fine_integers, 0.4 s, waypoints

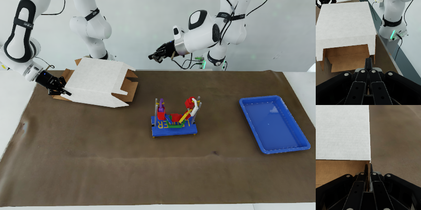R 393 -497 74, 21 74 -64, 98 -21 8, 4. L 292 -50 241, -27 -76 -59, -95 33 1, 0. Camera 1041 -46 876, -58 3 -82, 2 100 2
39274,-49722,7362,-18987,-15958,-9584,413,29176,-5018,24107,13303,-18602,6666,0

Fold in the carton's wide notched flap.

39476,-49813,7266,-19014,-15633,-9137,0,28630,-5994,23186,13282,-18609,6709,0
